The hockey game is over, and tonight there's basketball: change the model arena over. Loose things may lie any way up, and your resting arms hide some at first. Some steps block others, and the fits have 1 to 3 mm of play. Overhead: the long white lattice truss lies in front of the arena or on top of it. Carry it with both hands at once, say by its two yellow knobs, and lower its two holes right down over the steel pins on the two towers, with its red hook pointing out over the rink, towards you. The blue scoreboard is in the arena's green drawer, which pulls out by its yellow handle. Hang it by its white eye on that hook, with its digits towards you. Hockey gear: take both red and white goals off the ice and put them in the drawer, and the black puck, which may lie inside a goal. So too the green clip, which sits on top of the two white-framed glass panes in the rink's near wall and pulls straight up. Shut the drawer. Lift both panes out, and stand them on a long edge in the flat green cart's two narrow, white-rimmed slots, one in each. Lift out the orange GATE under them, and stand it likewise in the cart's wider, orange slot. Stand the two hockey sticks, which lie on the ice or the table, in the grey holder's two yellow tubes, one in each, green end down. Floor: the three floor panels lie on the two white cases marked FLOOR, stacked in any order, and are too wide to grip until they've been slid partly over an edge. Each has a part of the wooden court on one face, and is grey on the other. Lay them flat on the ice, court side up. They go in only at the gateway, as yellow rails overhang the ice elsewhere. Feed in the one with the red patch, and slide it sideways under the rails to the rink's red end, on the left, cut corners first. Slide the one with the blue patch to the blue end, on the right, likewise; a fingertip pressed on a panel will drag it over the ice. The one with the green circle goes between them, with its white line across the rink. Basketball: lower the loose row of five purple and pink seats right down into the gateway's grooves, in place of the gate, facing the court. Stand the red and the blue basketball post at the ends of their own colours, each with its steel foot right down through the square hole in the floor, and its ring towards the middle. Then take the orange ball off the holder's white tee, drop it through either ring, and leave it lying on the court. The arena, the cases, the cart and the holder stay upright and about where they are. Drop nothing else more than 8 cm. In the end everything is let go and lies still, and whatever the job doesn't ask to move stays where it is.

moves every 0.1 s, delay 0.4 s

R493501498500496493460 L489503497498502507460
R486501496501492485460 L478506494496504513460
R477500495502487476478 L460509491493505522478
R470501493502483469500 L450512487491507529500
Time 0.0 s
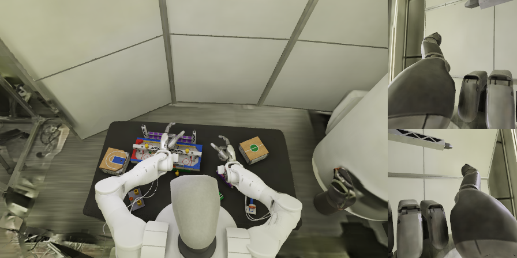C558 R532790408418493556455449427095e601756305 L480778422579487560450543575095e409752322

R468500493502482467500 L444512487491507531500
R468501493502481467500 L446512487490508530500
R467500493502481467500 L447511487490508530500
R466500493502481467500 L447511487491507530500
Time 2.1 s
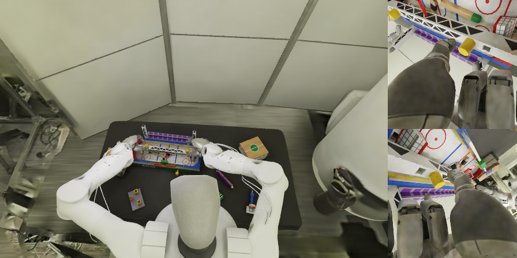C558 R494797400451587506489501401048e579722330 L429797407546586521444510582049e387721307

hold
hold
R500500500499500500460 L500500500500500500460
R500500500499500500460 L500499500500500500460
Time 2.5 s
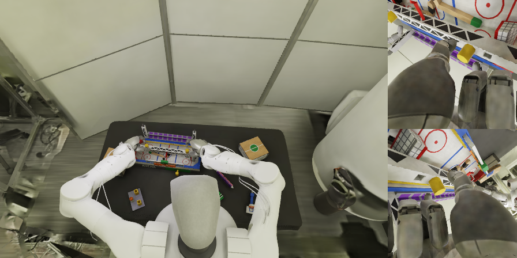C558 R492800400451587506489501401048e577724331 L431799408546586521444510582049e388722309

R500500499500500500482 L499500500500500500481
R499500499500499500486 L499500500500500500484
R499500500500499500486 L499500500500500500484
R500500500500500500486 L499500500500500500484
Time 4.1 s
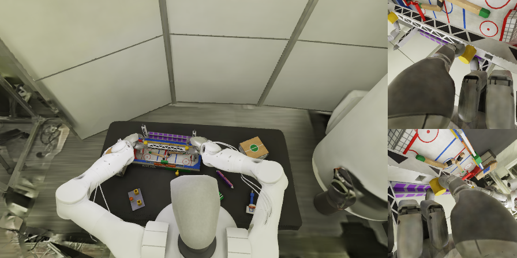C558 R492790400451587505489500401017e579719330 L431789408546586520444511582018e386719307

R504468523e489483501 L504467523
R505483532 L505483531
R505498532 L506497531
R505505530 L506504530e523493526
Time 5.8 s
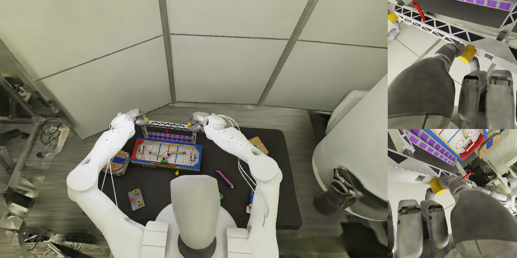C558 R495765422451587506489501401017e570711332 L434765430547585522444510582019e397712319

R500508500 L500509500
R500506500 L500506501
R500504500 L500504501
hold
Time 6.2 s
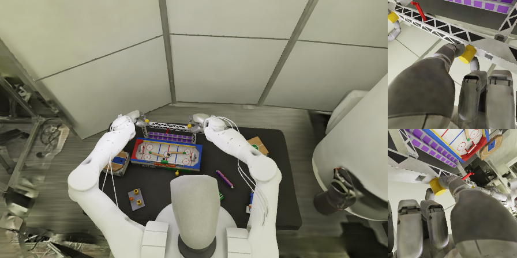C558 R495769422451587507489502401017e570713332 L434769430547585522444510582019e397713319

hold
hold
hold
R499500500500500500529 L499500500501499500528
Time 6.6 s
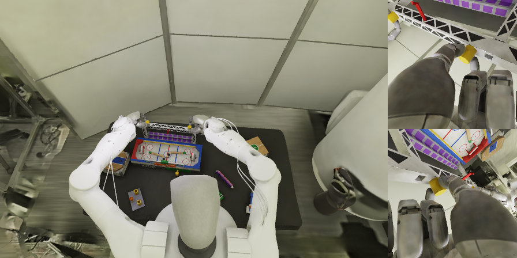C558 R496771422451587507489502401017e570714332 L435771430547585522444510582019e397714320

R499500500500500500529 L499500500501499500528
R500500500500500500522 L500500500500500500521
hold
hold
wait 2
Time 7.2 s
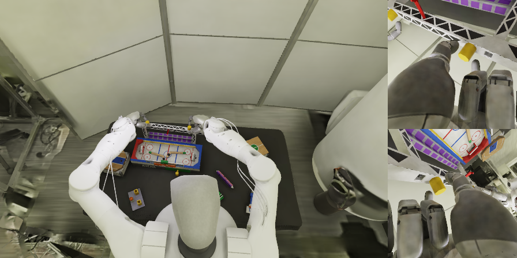C558 R496771422451587507489502401040e570714332 L434771430547585524443509582039e397714320

hold
hold
hold
hold
R504492499 L496492498
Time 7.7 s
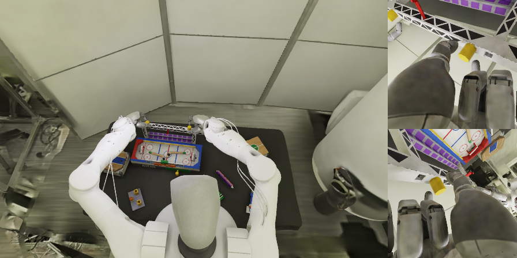C558 R496771422451587507489502401041e570713332 L434771430547585523443509582041e396713319

R508484498 L491483495
R505475489504494494500 L477486483503502506500
R500471480507488488500 L466492470506504512500
R491488471511482482500 L457500462508505515500
R484509464513477478500 L454507457510506518500
R481521462513475477500 L454510455510506518500
R481525463513476477500 L454509456510506518500
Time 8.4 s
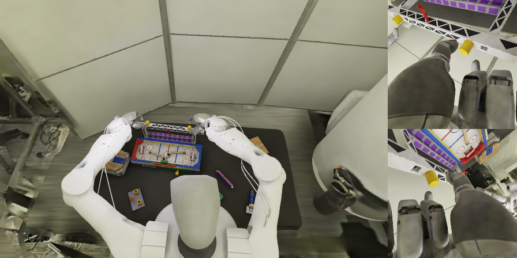C558 R497764418456590507496506400041e573708330 L428766424542587524446503584041e392712312

R481531462513476477500 L454510456510507518500
R481534462514476477500 L455511455510507518500
R481539462514476477500 L455511455510506518500
R481543462513476476500 L456510456510506517500
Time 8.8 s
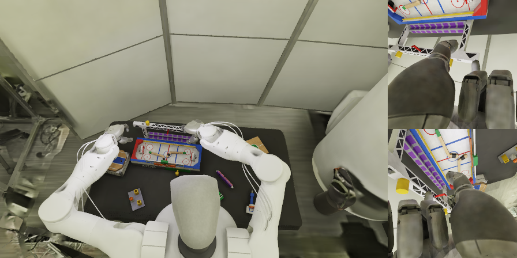C558 R492766405479597514529520406041e572699328 L412768408523592532455481587041e380715293

R481547463513476477500e470514508 L467507467507504512500
R482549465512477479500e472524509 L478505478504502508500
R484552468510481482500 L490502490502501504500
R485553471509483483500 L498501497
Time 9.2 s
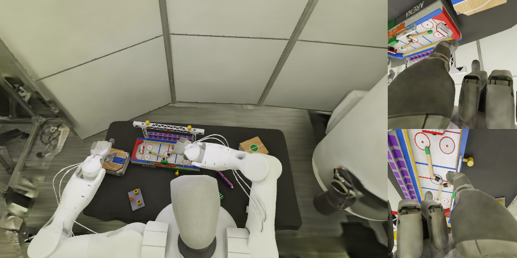C558 R485781389505594533567521429041e561694328 L394772388501589545474457587041e376727267

R490541480506488489500e493541509
R495528489503495495500e502533506 Le499492502
R499513497 Le499492502
R499504499
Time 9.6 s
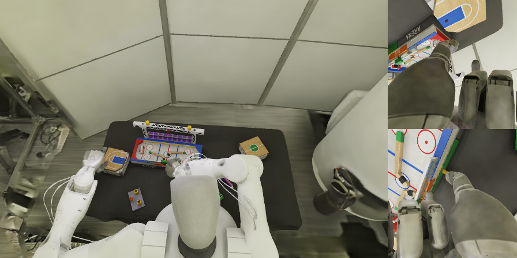C558 R477805373520580556592505461041e546703331 L385774378491586551485448584041e378731254

hold
hold
hold
R502504504499499500491
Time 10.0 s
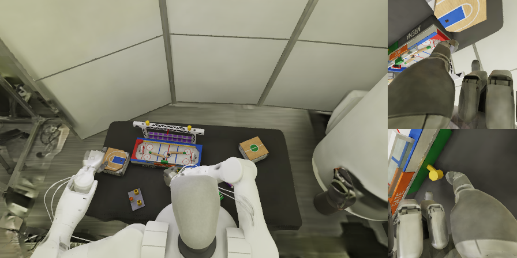C558 R475815368521576561595499468042e544714333 L385774378491586551485448584041e378729254

R504509508499499500491
R504512510e511520503
R504514510e513525503
R504511507
R501505503
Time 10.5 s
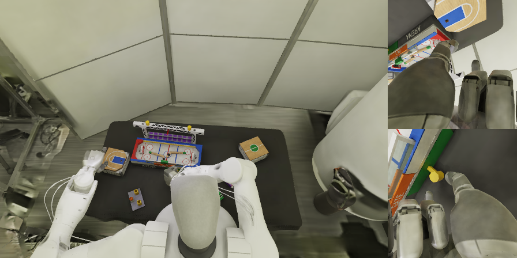C558 R476816370521576561595499469037e545715333 L385774378491586551485448584041e378729254

Re507508500
Re507508500
hold
hold
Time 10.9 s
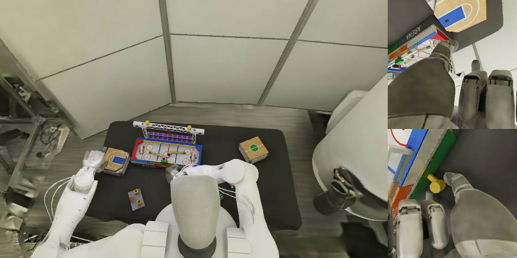C558 R477821373521576561595499469034e548722334 L385774378491586551485448584041e378729254

hold
R501500500500500500467
R500500500500500500467
R500500500500500500487
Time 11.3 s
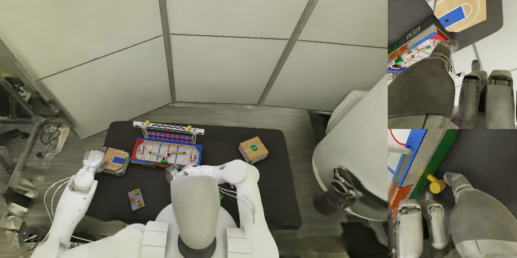C558 R477821373521577561595499469034e549724334 L385774378491586551485448584041e378729254

R500500500500500500487
R500500500500500500487
hold
hold
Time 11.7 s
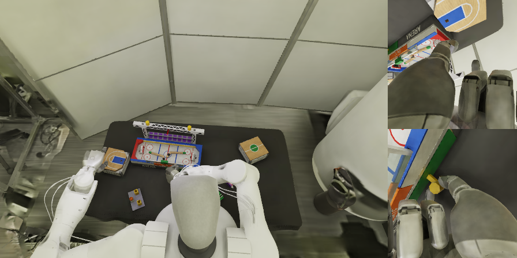C558 R477821373521577561595499469016e550724334 L385774378491586551485448584041e378729254

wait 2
R499500494498500501490
R498500487495500502490
R497500479491500503490
R496500473489500504490e520512499
R496500471489500504490e522516499
R496500472489501504490
R496500471489500504490
R496500471489500504490
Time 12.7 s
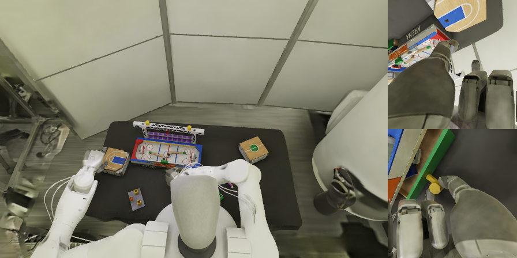C558 R476821368519581555595499469016e551723334 L385774378491586551485448584041e378729254

R497500476491500503490e512511498
R498500480494500502490e511512498
R499500487497501501490
R500500494
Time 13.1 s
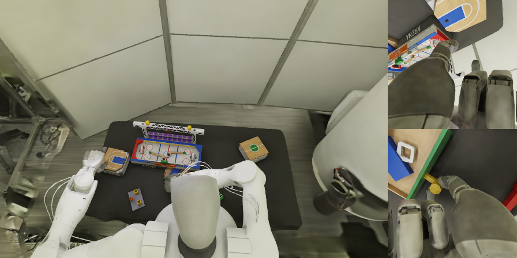C558 R475821354514591539595499470016e559728334 L385774378491586551485448584041e378729254

R500500498
hold
hold
hold
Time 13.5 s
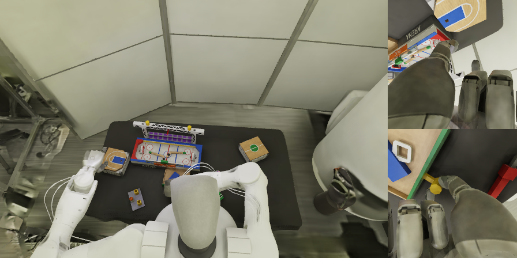C558 R474821347511594533595499470016e562731333 L385774378491586551485448584041e378729254

R501500500500500500521 L500500500500500500534
R501500500500500500521 L500500500500500500534
R500500500500500500515 L500500500500500500517
hold
hold
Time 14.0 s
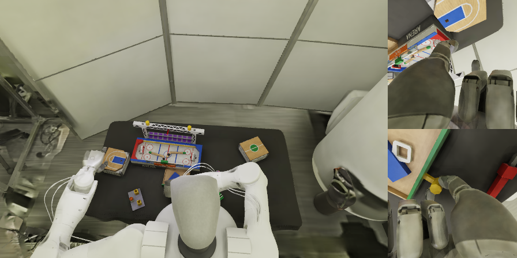C558 R474821347511594532595499470016e562731333 L385774378491586551485448584050e378729254

hold
hold
R499491497 L511502494499503502500
R498483494 L522503488498507505500
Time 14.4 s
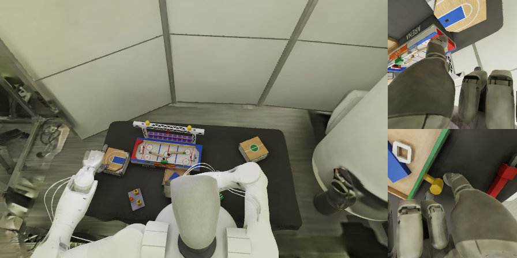C558 R474821347511594532595499469032e562731333 L385774378491586551485448584074e378729254

R513476500502505503500 L537506479496511508500
R529473505503511505500 L549509473494514509500
R545476512504516507500 L552511474493514510500e499485499
R553479516504518508500 L553513477494514511500e497482507
R556480518504519508500 L555518481494516511500
R556480518504519509500 L555520485494516510500
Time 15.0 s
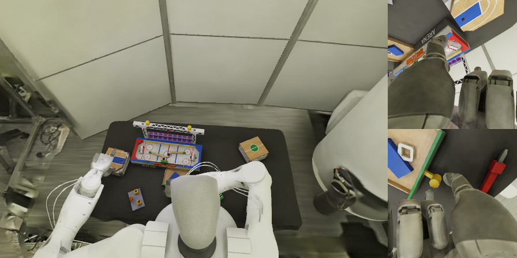C558 R477813346510594533594502465032e568728332 L398776372490587548500451587074e379728252

R557480518505519509500 L555523491494515510500
R557480518505519509500e549502456 L554526495494515510500
R556480517504519509500e544504452 L554529500494515510500
R557480517504519509500 L553531505494515510500
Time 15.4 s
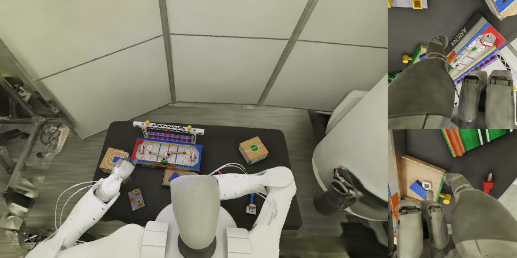C558 R499804352508593536580515442032e591725323 L422783363486589543527462588074e378724257

R556480517505519509500 L552533508494515510500
R556479517505519508500 L551534510495514510500
R556480517504519508500 L549534512495514509500
R556480517505519509500 L547533513495513508500
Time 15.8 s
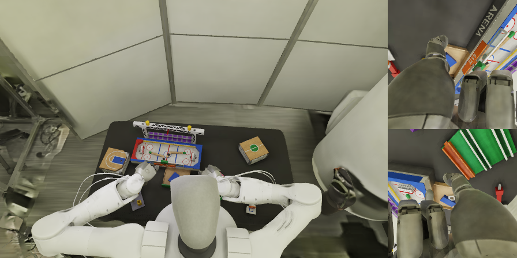C558 R523795360507592540558529424032e611725305 L445794362482591538551476583074e378722281

R556479516505519509500 L534523509496509506500
R556479516505519509500 L520514504498506504500
R555480517505519509500 L508506502
R554480516504518508500 L502501501
